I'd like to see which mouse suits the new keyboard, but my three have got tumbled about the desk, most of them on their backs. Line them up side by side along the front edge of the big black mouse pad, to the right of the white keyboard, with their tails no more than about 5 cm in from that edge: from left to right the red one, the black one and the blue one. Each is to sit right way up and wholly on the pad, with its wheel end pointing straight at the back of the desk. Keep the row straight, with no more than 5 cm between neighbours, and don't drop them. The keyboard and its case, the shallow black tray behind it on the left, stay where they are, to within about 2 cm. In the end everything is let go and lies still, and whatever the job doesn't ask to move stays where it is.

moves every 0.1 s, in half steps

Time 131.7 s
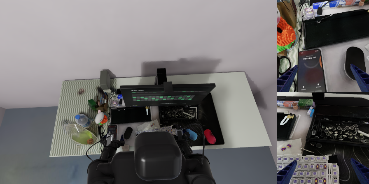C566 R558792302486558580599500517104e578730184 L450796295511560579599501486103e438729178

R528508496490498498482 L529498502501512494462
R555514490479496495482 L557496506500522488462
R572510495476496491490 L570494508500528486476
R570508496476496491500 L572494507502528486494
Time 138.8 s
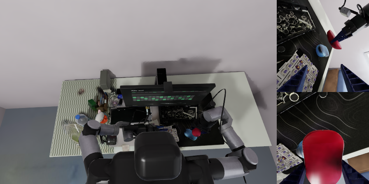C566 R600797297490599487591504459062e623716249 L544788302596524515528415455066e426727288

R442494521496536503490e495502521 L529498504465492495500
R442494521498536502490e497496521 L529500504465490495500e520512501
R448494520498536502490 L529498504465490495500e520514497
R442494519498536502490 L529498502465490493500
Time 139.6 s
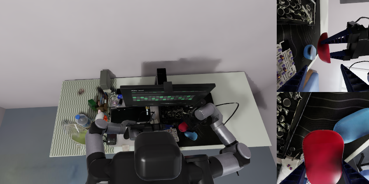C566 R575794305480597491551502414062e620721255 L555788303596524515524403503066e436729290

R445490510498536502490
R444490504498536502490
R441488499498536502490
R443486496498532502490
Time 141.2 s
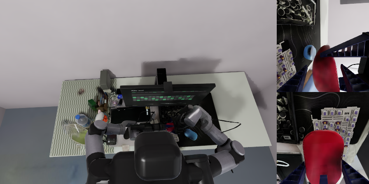C566 R552789303475597497515501401062e616726258 L555788304596524515523403504066e435731288

R490498500
R494498501
hold
hold
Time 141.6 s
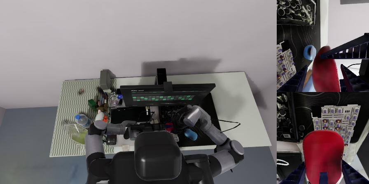C566 R551788303475597497516501401062e615726259 L555788304596524515523403504066e435731288

hold
L500500500500500500460
L500500500500500500460
L500500500500500500460
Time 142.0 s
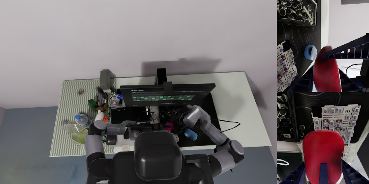C566 R550788303475597497516501401063e615726259 L555789304596524515524403504037e435731288

L500496500500500500463
L500496500500500500463
L502496500500500500463
R502502500500500500540
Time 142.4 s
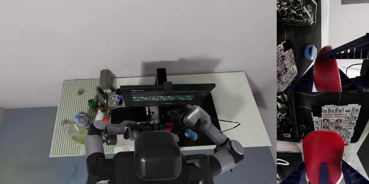C566 R550788303475597497516501401065e615726259 L555788304596525515524403504037e434731288

R502502500500500500540
R502502500500500500536
R502500500500500500516
hold
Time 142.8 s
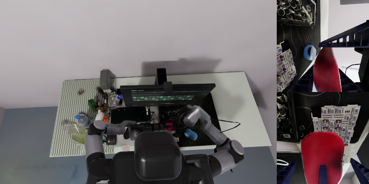C566 R551789303475597497516501401103e615726259 L555788304596524515524403504037e434731288

hold
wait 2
R500500500 L500500500535508505490
L500500500570518510490
R500502500 L498500500587522513490
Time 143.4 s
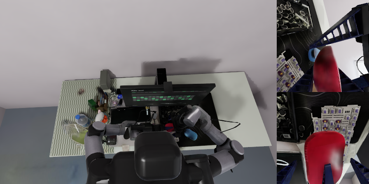C566 R551789303475597497516501401103e615726259 L555788304596524515528410467037e433733286

L498500502599524515490
L500498502601524515490
R500502502 L500498502601524515490
Re503490508 L500498502601524515490
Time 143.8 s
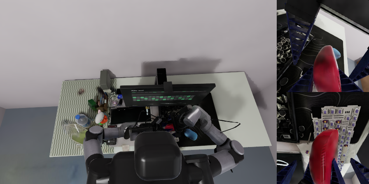C566 R551789303475597497516501401103e615726259 L555788304596525515523464410037e430738280

Re503490508 L500498500601524515490
R500502498498500498500 L500498498601526515490
L500500498599526515490
L502500500601526515490
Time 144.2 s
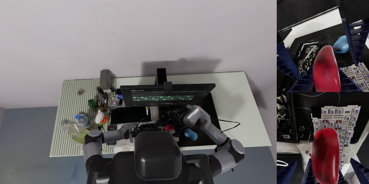C566 R551789303476597496516500401103e616725260 L555788304596525515506531405037e429742276

L502500500601526515490
L500500500601524515490
L500500500601524515490
R500500500500500500477 L500502500595524516490
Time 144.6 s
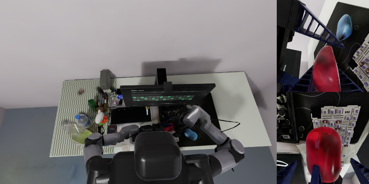C566 R551789303476597496516500401098e616725260 L555788304596525515482592465037e429745271

R500500500500500500477 L500502502591524515490
R500500500500500500460 L500500500552512506490
R500500500500500500460 L498502500510502500490
R500500500500500500460
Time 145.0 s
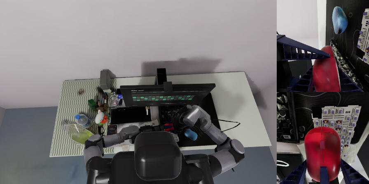C566 R551789304476597496516500401062e616725260 L555788303596524515476597496037e430747269

R500500498500500500460 L499502504
R500500498500500500460
R500500498500500500460
R500500498
R500500498
R500500498
R500500498
R500500498
R500502498
R500500498
R500500498
R500500498 L498500502500498502529
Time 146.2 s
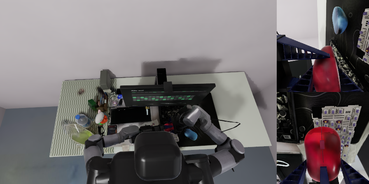C566 R551789304476597497515500401062e616725260 L555788303596524515476597496039e430747269

R500500498 L498500502500498502529
R500500500 L500500500500500500525
L501500496500502498506
hold
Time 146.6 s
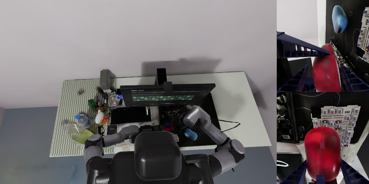C566 R551789303476597496515500401062e616725260 L555788304596524515476597496065e430746269

hold
hold
R527508506502494498490
R554514508501488496490
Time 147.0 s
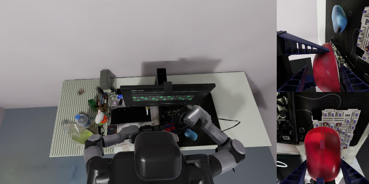C566 R554790303477597496520500402062e617724259 L555788304596524515476597496065e430747269

R569516512501488494490
R567514514503488495490
R567514514503490495490
R567514514503490495490
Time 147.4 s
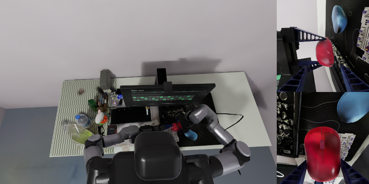C566 R567793306481598495529501404062e620720257 L555788304596524515476597496065e430747269

R567510514503488495490
R567508516503488493490
R567506516503490493490
R567506516501490496490
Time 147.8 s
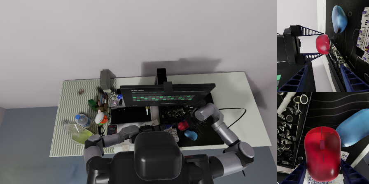C566 R579795308484599495538502407062e622717256 L555788304596524515476597496065e430747269

R569506518501488496490
R569506518503488495490
R567504518503488495490
R567504518503490495490
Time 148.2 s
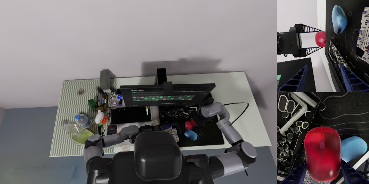C566 R593796311488599495547502412062e623714256 L555788304596524515476597496065e430747269

R567504518503490495490
R567504518503488495490
R567504518503488495490
R567504516503488493490
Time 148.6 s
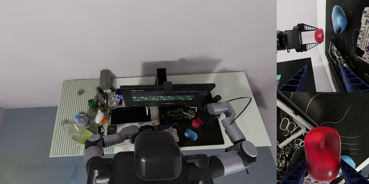C566 R608798314491600496557502418062e623713257 L555788304596524515476597496065e430747269

R567506516503488493490
R569506516503488493490e495506509
R569506516503488495490
R565506517503488495490
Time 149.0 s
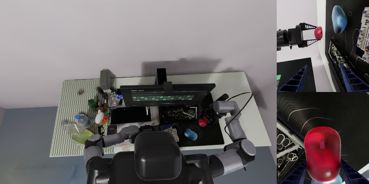C566 R621799317495600497565501424062e622713260 L555788304596524515476597496065e430747269

R567510518503488493490
R563518515503486495490
R536514509502494498490
R516526502501498496490
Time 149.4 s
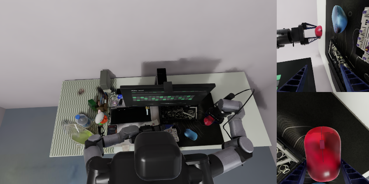C566 R631802320498600499571501429062e620714263 L555788304596524515476597496065e430747269

R507540503502494498490
R506542499500492498490
R504522501
R502516502
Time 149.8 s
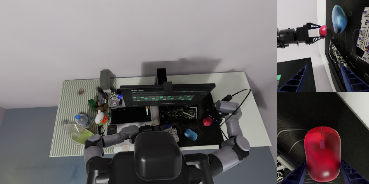C566 R632808320499600499573500432062e618717264 L555788304596524515476597496065e430747269

R502520502
R502522500
R502518500
R502514500
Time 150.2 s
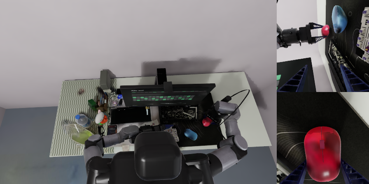C566 R632812319499600499573500432062e617719265 L555788304596524515476597496065e430747269

R502512502
R502510502
R502512502
R502512500
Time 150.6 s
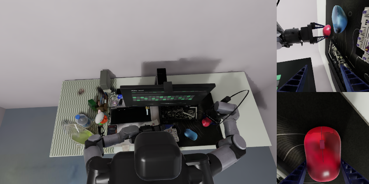C566 R632814320499600499573500432062e616720266 L555788304596524515476597496065e430747269

R502508500
hold
hold
hold
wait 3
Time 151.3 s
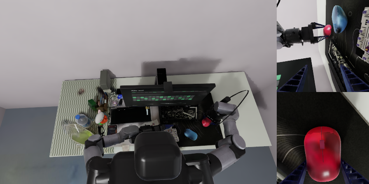C566 R632815319500600499573500432062e616720266 L555788304596524515476597496065e430747269

R500500500502500500516
R500500500502500500516
R500498500500500500514
hold
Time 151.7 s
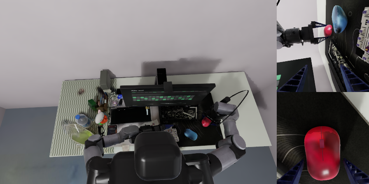C566 R632815320500600500573500432077e616720266 L555788304596524515476597496065e430747269

hold
hold
hold
R500470500
R500442500
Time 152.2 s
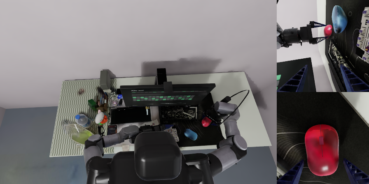C566 R632811319500600500573500432077e618718264 L555788304596524515476597496065e430747269

R494430499502506500507
R483434492500514502507
R471456484498524502505
R463478479500534502500
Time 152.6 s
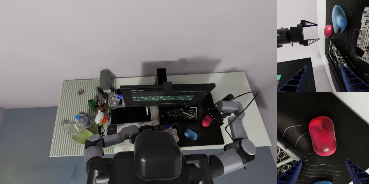C566 R628800317499600500562500421084e622712259 L555788304596524515476597496065e430747269

R455492472501536504500
R458492474501536504500
R458494474499536504500
R458494474501536504500
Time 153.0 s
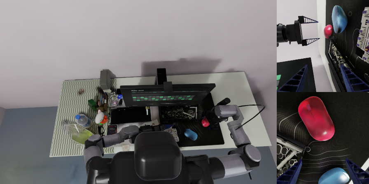C566 R621799312497600500540501408084e625711252 L555788304596524515476597496065e430747269

R458494474501538504500
R458494474501538504500e505504463
R458496474501536504500e503508463
R458498474499536504500
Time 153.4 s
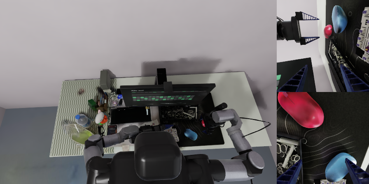C566 R612797307494600501512502401084e626711245 L555788304596524515476597496065e430747269

R458498474501536504500
R456498476501538504500
R455498472501538504500
R456498474500536502500
